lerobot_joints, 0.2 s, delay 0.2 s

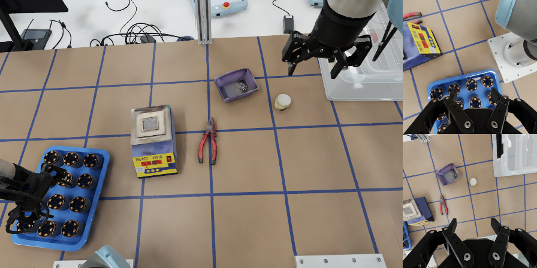R joints 91 -89 84 -87 -91 11, 509 -242 365, 0 -1 -100, -18 -98 1, 87. L joints -49 -69 -133 -81 87 149, 288 423 151, -13 -18 -97, -94 33 6, 87. Camera 179 -8 793, 41 4 -91, -3 -100 -6
{"right_j1.pos": 90.7, "right_j2.pos": -88.7, "right_j3.pos": 84.1, "right_j4.pos": -87.0, "right_j5.pos": -90.9, "right_j6.pos": 11.3, "right_grip.pos": 99, "left_j1.pos": -49.4, "left_j2.pos": -68.5, "left_j3.pos": -132.6, "left_j4.pos": -80.9, "left_j5.pos": 86.7, "left_j6.pos": 149.4, "left_grip.pos": 100}

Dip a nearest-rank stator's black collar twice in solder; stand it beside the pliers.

{"right_j1.pos": 90.7, "right_j2.pos": -88.7, "right_j3.pos": 84.1, "right_j4.pos": -87.0, "right_j5.pos": -90.9, "right_j6.pos": 11.3, "right_grip.pos": 99, "left_j1.pos": -43.1, "left_j2.pos": -71.5, "left_j3.pos": -137.1, "left_j4.pos": -80.1, "left_j5.pos": 92.4, "left_j6.pos": 179.9, "left_grip.pos": 100}
